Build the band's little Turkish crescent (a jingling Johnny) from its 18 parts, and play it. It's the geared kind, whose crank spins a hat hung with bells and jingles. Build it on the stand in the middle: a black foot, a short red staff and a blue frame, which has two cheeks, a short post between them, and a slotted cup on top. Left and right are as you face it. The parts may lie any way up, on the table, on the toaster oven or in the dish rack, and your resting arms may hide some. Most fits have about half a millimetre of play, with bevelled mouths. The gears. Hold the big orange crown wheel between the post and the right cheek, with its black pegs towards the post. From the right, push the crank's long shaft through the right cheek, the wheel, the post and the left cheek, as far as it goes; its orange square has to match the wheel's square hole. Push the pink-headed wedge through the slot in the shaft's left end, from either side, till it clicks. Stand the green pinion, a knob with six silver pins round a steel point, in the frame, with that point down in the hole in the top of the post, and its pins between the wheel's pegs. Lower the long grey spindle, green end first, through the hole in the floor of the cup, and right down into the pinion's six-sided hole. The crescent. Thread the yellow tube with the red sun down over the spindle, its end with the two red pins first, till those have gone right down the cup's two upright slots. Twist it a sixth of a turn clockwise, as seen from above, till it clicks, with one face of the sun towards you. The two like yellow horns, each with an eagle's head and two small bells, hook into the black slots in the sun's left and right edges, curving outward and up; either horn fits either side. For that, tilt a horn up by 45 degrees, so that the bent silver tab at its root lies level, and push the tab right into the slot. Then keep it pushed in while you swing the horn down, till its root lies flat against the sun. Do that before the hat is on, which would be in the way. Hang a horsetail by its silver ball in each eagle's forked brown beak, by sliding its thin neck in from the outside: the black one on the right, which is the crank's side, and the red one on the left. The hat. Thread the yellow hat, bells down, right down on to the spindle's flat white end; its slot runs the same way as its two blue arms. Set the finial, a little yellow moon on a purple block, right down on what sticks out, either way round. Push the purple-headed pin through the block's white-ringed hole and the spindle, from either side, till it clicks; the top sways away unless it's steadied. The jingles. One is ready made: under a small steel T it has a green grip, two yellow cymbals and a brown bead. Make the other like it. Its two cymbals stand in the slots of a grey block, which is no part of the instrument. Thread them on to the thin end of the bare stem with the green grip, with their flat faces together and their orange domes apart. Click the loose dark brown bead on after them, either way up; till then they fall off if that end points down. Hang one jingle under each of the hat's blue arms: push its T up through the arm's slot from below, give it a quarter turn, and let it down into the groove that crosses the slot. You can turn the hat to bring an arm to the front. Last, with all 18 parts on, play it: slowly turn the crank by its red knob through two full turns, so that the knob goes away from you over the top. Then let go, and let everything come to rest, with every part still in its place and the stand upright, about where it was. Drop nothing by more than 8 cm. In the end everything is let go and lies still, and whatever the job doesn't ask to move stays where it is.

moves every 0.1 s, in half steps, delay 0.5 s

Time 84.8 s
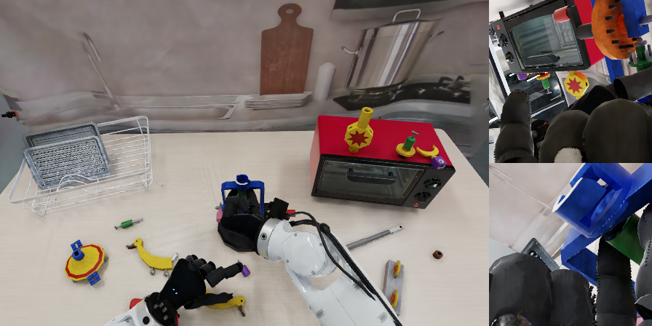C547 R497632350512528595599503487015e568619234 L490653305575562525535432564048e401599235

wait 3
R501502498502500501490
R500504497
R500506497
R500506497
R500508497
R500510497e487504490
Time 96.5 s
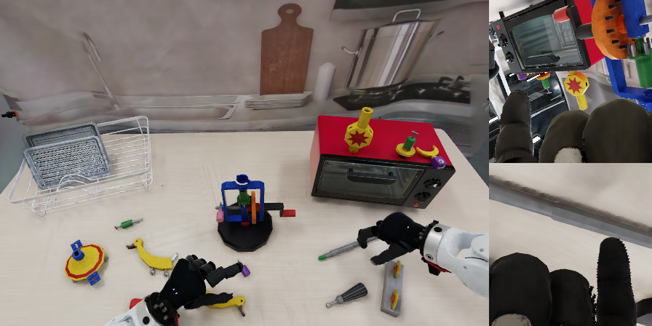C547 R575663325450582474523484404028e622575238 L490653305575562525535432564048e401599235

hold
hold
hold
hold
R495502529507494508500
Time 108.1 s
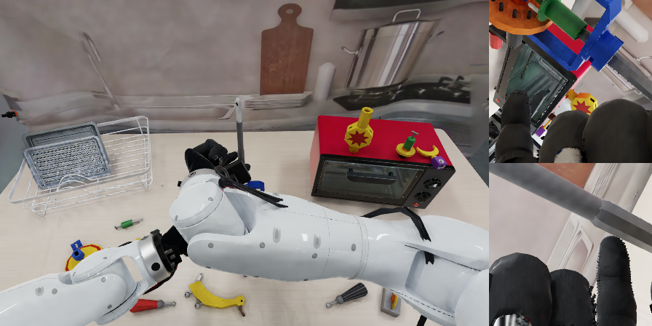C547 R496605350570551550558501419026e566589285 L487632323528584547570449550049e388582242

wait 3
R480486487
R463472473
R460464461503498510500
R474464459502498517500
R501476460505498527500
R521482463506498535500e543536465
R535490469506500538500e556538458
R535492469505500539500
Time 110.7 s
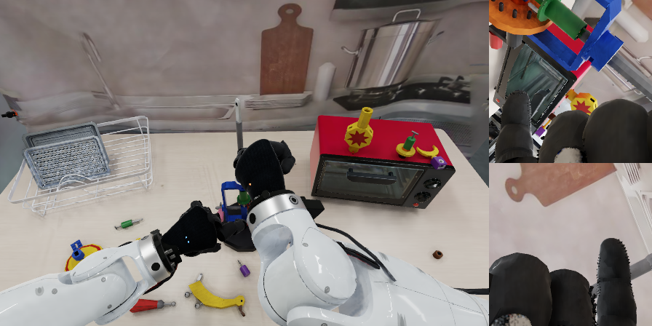C547 R510593336507577563523561424030e593600260 L487632323528584547570449550049e388582242

R533506516508504535500e507512462
R533506513508504535500e501518457
R536508513507504536500
R533508513509504537500
R532506515508504535500e482526458
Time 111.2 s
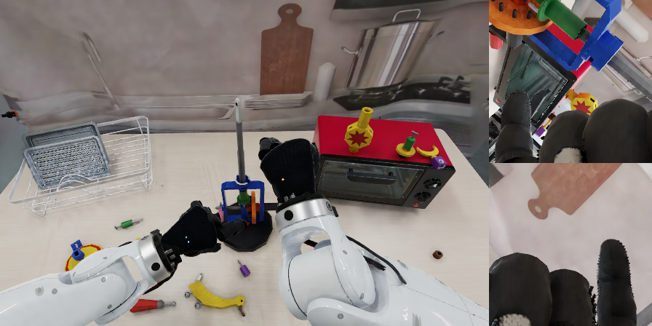C547 R517593339484570570499571429031e599600252 L487632323528584547570449550049e388582242

R530508514508504535505e470538448
R534508514507506536505
R533508516508506535500
R529504518508506535500e440542450
R529506518507506536500e424548445
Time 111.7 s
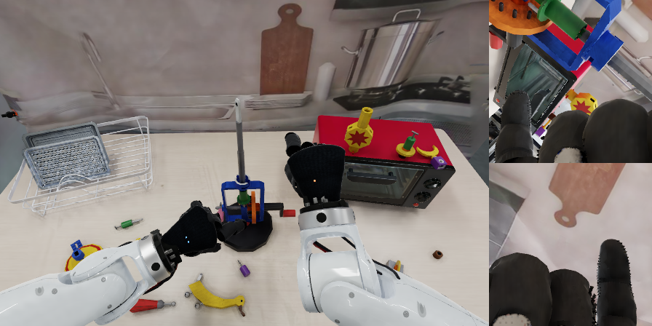C547 R525593343462553576472572436031e598604242 L487632323528584547570449550049e388582242

R536510519506508538500
R535508520507508536500
R531506522507508536500e422528476
R530508524507508536500e418524481
R533510523506508538500
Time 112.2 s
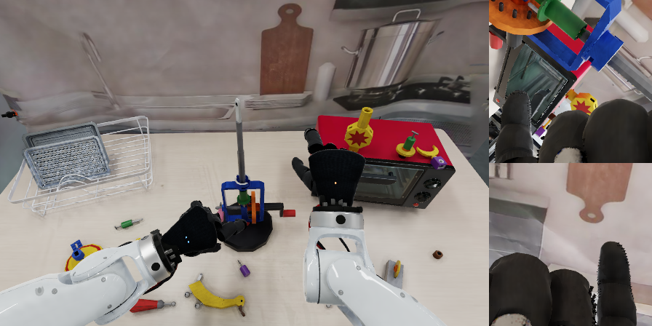C547 R531594347450532581447563443035e587613232 L487632323528584547570449550049e388582242

R533510523506508538500
R533510523507508536500
R533508523507508536500
R535508523507508536500
R532508520507508533500
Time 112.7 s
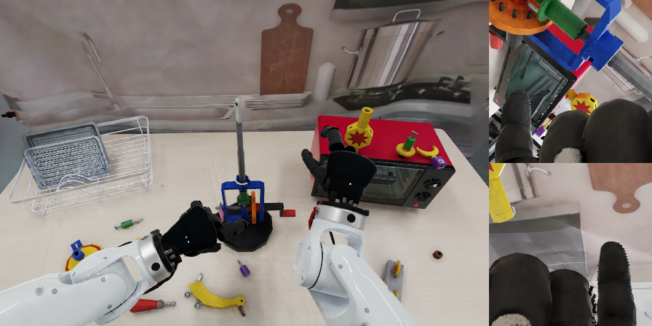C547 R537595351448511584428547449035e571619226 L487632323528584547570449550049e388582242

R529508518506506528500
R522506515507504523500
R515502510503504512500
R512502507503502510505
R514502508503502512505
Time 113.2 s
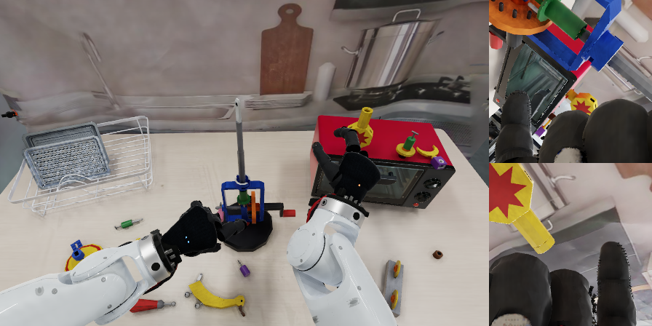C547 R545598357453489587413524456035e558621227 L487632323528584547570449550049e388582242

R514502508503504512500
R514500508504504514500
R514502508503502515500
R512502507501502511500
R508500503
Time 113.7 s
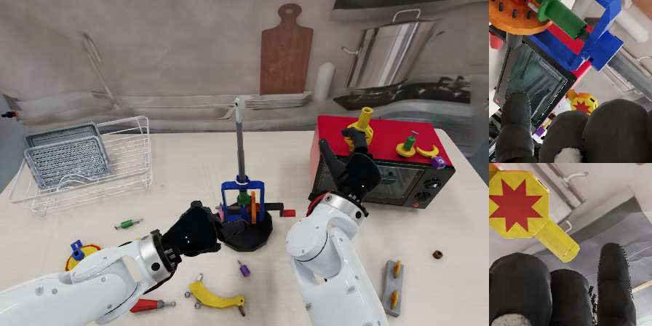C547 R549600359457479588410512459038e552621229 L487632323528584547570449550049e388582242

R504500501
R504498501
hold
hold
R531504512
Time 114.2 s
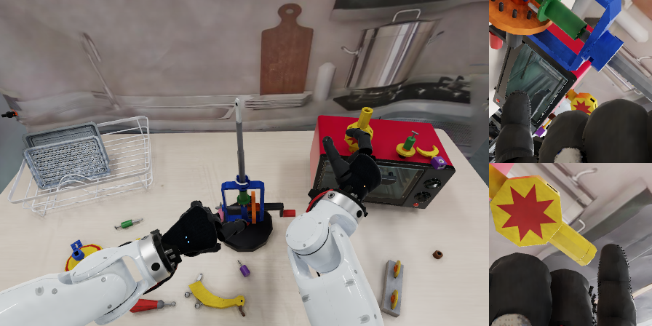C547 R551600361461473588408503461039e550620231 L487632323528584547570449550049e388582242

R555508523500498503500
R561508523
R560506524497500500500
R561508526
R558506523
R543504526499500502500
R532500528
R524498524
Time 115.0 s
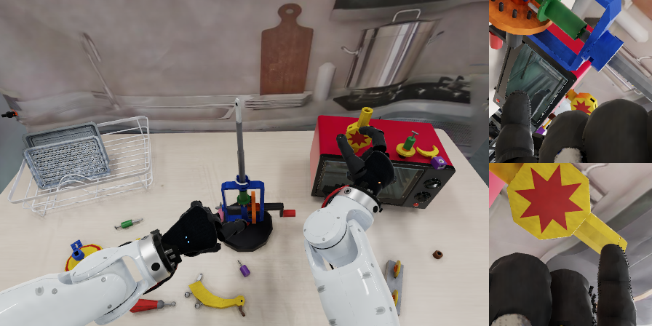C547 R561602365461473588408501460039e553620233 L487632323528584547570449550049e388582242

R510498523
R498496522
R495492519
R493494515
R493498509
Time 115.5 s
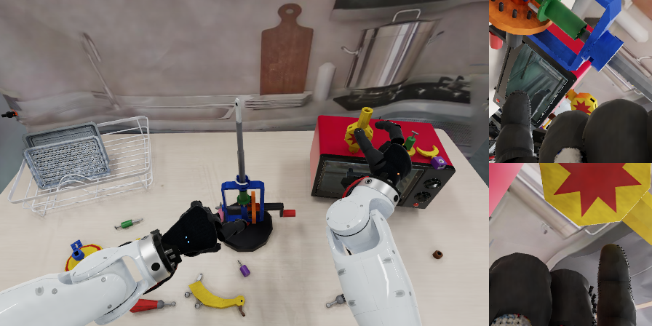C547 R572603371461473588408500460039e558620239 L487632323528584547570449550049e388582242

R491498511
R493496512
R492494514
R493498509
R495498503500498500460
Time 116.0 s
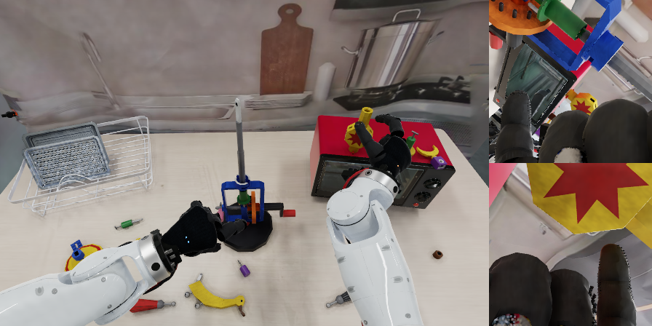C547 R572602375461473588408500460039e558619243 L487632323528584547570449550049e388582242

R497500500500498500460
R497500500498500499484
R497500500498500499484
R497500500500500500484
hold
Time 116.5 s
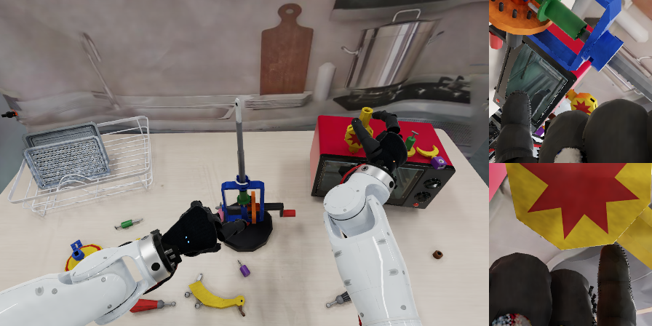C547 R571601378461473588409500460019e557618245 L487632323528584547570449550049e388582242

hold
hold
hold
R500476500 L498484503502502504500
R500450500 L493468505503506510500
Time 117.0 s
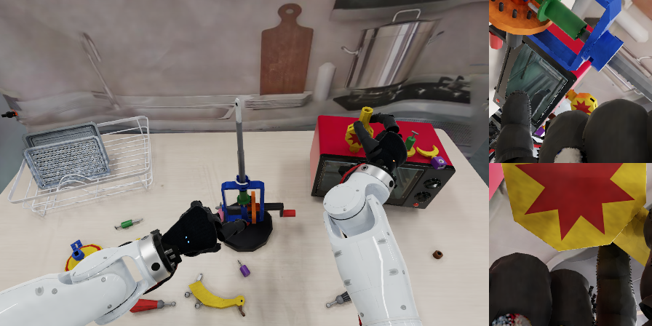C547 R571601378461474588409500460019e558618245 L487632323528584547570449550049e387581242

R487428497503492500490 L494458508504506511500
R478424495503486500490 L495458509504504508500
R484442495503490500490 L499470504503504505500
R470454489503482500490 L496472505503504505500
R453456488501472498490 L496470505502504507500
R459462488501478498490 L497470508502504507500
R459462488503478500490 L498470506502504507500
R450458486500472500490 L495470506502504507500
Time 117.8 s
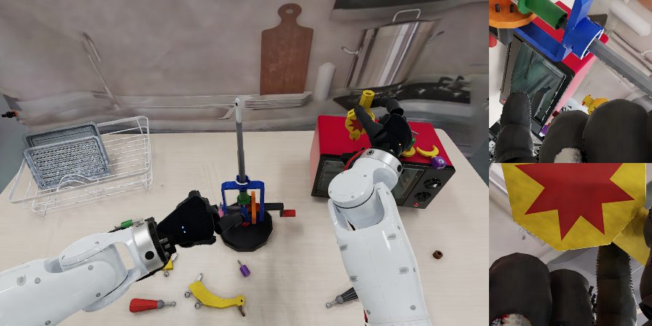C547 R567588377456473586411500454019e560618245 L486624324523585547576453546049e385577243

R457460487501476498490 L496470505503504505500
R457458487503476500490 L495470506502504507500
R450456486503472500490 L495468506504504508500
R459458488503476500490 L497470508505502507500
R457460487501474498490 L496472505502504507500
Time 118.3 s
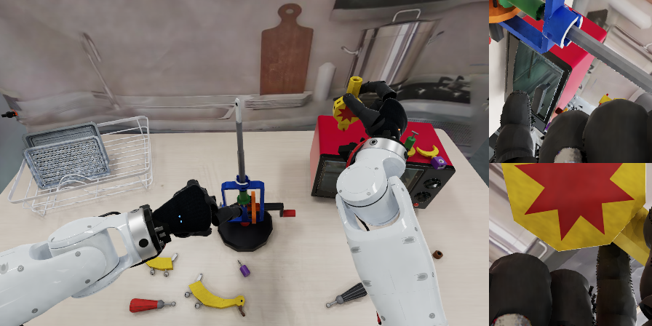C547 R557579375439473575422500437019e564618244 L485619325520586547580458543049e384573243

R450456483501470498490 L496468505501504508500
R458460485503478500490 L495470506503502505500
R458462485503478500490 L496470505503504505500
R449460480501470498490 L495470503503506510500
R460462483503476500490 L497470508504504508500
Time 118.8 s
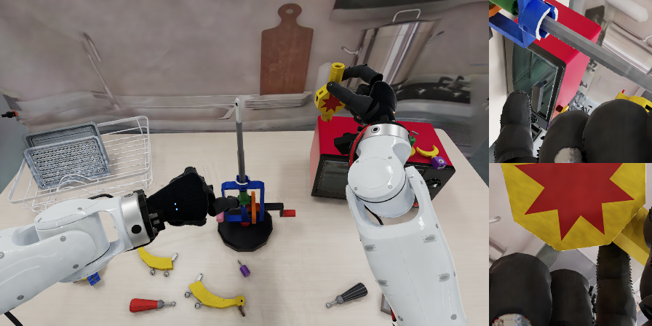C547 R544570372422473557441499419019e570616246 L483612326516586548584463539049e382570244

R460460483503478500490 L497470508503504505500
R451458482500472500490 L495470506502504507500
R458458485501476498490 L495470506503504505500
R460456486503476500490 L496470505503504505500
R452454483503472500490 L495470503504504508500
